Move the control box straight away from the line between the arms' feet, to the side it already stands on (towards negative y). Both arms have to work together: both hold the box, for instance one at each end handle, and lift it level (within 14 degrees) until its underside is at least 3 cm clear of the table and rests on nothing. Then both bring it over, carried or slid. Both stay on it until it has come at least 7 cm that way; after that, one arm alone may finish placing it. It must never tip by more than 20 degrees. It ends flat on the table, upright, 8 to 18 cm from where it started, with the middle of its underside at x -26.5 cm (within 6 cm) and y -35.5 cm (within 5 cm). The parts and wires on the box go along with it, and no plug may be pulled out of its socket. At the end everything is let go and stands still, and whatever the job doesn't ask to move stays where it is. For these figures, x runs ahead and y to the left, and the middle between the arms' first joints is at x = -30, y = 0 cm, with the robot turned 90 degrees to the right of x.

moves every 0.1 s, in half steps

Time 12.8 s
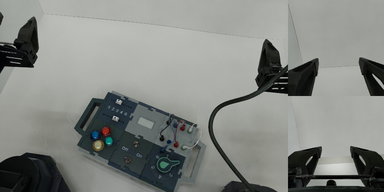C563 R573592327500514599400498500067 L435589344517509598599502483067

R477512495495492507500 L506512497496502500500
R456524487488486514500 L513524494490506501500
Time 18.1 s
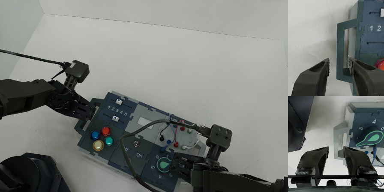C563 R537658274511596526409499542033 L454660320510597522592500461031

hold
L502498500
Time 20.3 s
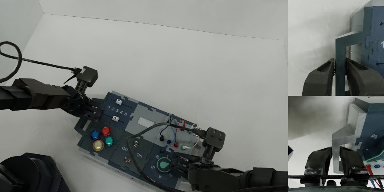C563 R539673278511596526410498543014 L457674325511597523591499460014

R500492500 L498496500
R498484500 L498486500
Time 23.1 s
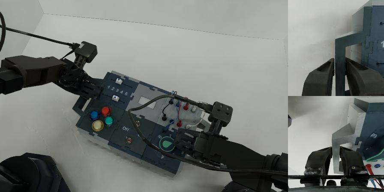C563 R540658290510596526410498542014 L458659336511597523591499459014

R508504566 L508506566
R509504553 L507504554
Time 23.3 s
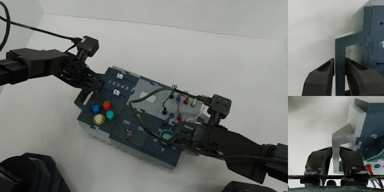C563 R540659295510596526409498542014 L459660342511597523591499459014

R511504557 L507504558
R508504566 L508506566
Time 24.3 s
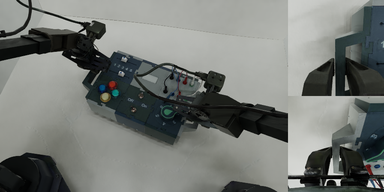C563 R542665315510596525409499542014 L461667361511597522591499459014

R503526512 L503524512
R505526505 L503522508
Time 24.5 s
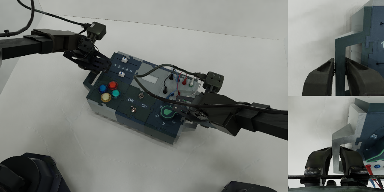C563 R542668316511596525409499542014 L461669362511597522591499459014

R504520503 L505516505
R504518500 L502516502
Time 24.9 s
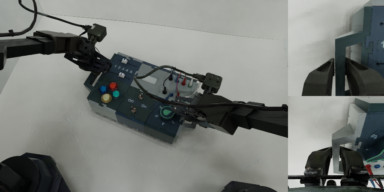C563 R542670317511596526409499542014 L460672363511597522591499460014

R505520495 L504518498
R505518493 L504512498
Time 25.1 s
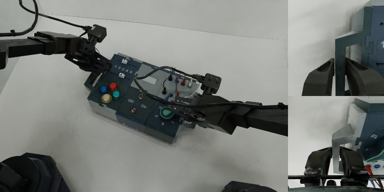C563 R542672317511596526409499542014 L460673363511597522591499460014

R507512491 L505510495
R505508491 L503506496
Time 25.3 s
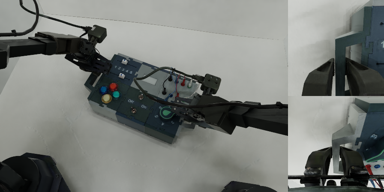C563 R542672317511596526409499542014 L460673363511597522591499460014

R505504491 L505504493
R505504491 L505502493
R505504491 L505504493
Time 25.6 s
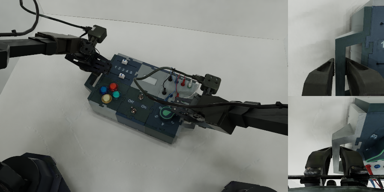C563 R542672317511596526409499542014 L460673363511597522591499460014

R505504491 L505502493
R505504491 L505502493
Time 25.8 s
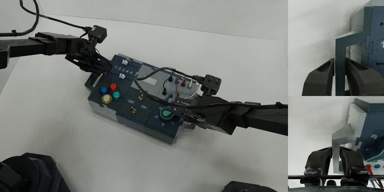C563 R542673317510596526409498542014 L461673363511597522591499460014

R503502496 L503502496
R504500498
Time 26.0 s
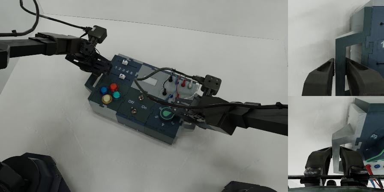C563 R542673317510596526409498542014 L461674363511597522592499460014

R503502496 L501502496
L501502496
R504500498
hold
R502500498498500500514 L502500498500500500514
R502500498498500500509 L502500498500500500509
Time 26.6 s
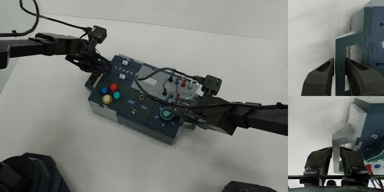C563 R543673316510596525410499543020 L461674363511597523592498460019

R502500500500500500507 L501500496500502500507
R494500501 L500502496
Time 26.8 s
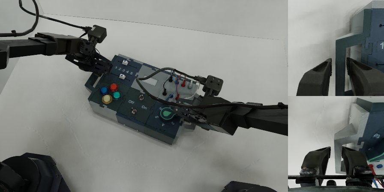C563 R543673316511596525410499543023 L461673364512597523592498460023

R496500500 L500504496
R494500501 L499504494
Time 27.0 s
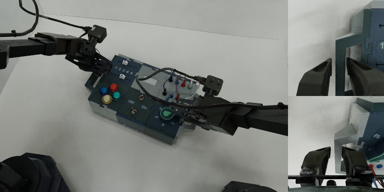C563 R543673316511596525410499543023 L461673363512597523592499460023

R493482495 L497484490
R493462491 L496464486
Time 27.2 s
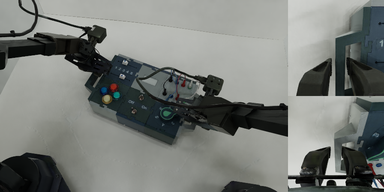C563 R543671316511596526410499543024 L460672363512597523592499460023

R490434483 L494432483
R487416479 L491418477
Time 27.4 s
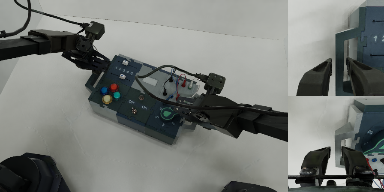C563 R543665314511596525410499543024 L460665361512597523592498460023

R485406478500500502506 L491408475500500500507
R480400482500500502506 L491408473498500500507
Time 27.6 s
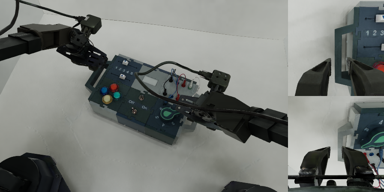C563 R543657311512596524410500544027 L459657359512597523591498460027

R481432492 L492442481498500500505
R486466500 L497472494
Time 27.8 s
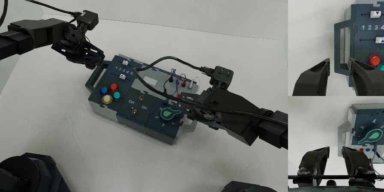C563 R543652310512596524410500544029 L458652357512597522591498460029

R487488506 L500494502
R487492508 L503498506
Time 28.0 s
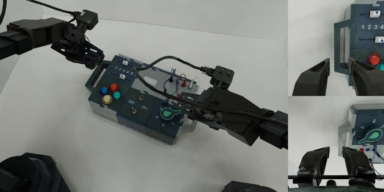C563 R543652310512596524410500544029 L458652357512597522591498460030

R485492510 L501498506
R487494510 L503498506
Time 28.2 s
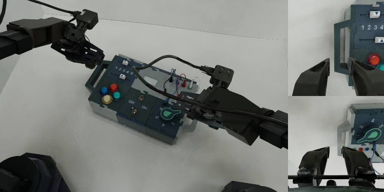C563 R542651310512596524410500544029 L458652357512597523591498460030

R489496505
R494500503
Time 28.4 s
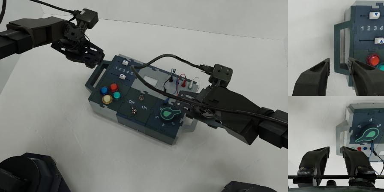C563 R541651311511596525410499544029 L458651358512597523591498460030

R496500502
hold
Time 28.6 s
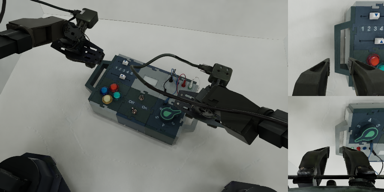C563 R541651311511596525410499543029 L458651358512597523591498460030

hold
L500504498
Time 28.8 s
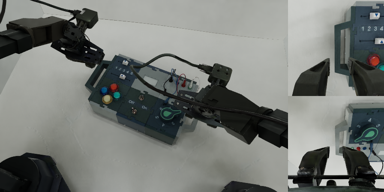C563 R541651311511596525410499543029 L458652358512597523592498460030

hold
hold
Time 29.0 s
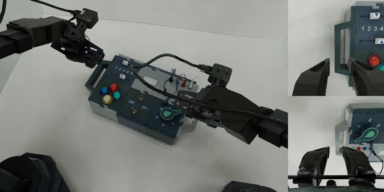C563 R541651311511596525410499543029 L458652358512597523592498460030

hold
hold
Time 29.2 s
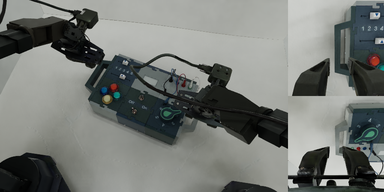C563 R541651311511596525410499543029 L458652358512597523592498460030

hold
hold
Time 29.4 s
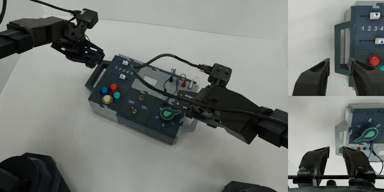C563 R541651311511596525410499543029 L458652358512597523592498460030

hold
hold
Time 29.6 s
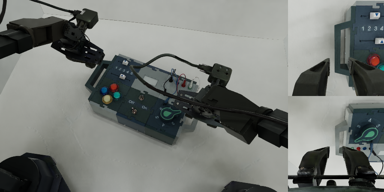C563 R541651311511596525410499543029 L458652358512597523592498460030

hold
hold
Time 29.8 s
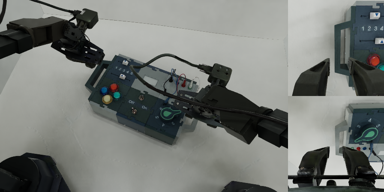C563 R541651311511596525410499543029 L458652358512597523592498460030

done
